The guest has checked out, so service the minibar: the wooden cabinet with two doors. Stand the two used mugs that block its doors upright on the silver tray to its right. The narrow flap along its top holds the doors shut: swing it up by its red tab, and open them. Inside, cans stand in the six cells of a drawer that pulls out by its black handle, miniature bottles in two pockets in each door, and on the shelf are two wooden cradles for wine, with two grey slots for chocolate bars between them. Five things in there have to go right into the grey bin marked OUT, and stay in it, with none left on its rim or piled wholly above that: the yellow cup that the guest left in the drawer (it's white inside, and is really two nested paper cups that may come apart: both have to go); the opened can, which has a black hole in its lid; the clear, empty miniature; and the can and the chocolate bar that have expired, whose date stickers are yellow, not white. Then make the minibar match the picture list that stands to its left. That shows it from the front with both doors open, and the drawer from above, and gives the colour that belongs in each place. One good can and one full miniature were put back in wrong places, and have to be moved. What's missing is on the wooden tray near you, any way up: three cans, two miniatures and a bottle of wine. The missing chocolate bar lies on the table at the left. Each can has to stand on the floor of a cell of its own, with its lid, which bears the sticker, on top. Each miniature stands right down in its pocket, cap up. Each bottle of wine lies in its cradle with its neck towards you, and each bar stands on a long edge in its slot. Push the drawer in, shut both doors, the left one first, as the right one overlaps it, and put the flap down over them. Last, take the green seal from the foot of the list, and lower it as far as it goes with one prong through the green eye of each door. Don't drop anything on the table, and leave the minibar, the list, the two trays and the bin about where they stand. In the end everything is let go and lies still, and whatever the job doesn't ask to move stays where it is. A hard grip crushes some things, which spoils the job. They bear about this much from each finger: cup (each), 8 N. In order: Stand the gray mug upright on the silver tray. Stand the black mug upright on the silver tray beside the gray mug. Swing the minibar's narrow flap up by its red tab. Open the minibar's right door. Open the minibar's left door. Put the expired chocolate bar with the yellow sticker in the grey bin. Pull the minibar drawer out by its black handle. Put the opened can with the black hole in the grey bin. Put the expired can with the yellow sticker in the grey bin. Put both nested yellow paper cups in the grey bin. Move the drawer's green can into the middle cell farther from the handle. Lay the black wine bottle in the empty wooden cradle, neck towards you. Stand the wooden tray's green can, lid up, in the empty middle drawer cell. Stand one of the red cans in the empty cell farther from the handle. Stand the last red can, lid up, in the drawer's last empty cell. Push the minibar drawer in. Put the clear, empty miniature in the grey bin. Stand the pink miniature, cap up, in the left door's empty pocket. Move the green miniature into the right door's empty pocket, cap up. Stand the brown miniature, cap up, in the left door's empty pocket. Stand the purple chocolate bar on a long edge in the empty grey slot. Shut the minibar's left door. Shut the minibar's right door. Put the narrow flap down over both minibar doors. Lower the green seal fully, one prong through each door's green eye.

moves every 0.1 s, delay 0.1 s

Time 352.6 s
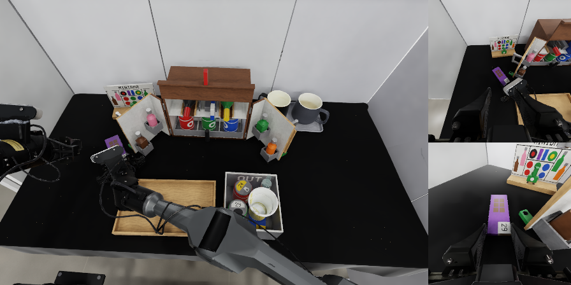C555 R421656347454553571583498555047 L415602327503572570600499496045

R500491500500500500492
R501482500
R501477500
R501472500
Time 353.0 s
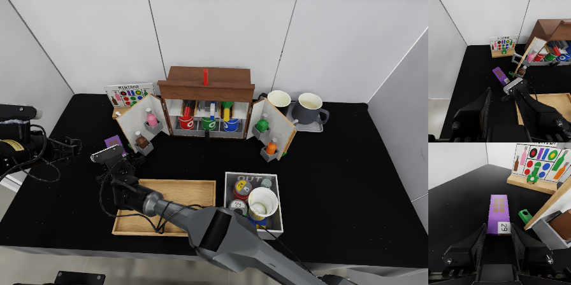C555 R421655347454555570583499555047 L415602327503572570600499496045

R500475501
R500481501
R499486501
R499489501
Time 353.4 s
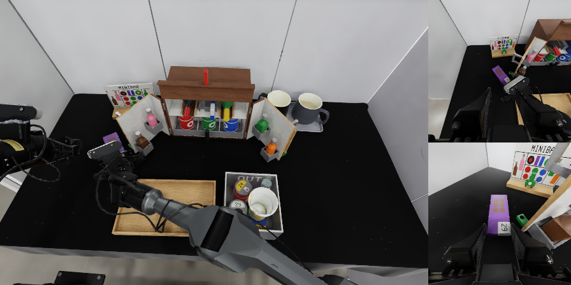C555 R422651347454555570583499555047 L415602327503572570600499496045

R499490501
R499490501
R499492501
R499495500
